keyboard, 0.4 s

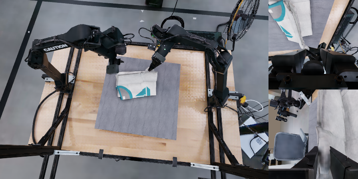R 94 811 387, -58 43 -70, 5 87 50, 12. L -49 708 396, 50 85 17, -1 -19 98, 31. Camera 1022, 1 95 32, 100 -1 0

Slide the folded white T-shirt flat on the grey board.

R> d1 f12 w11 k1 j1 x12
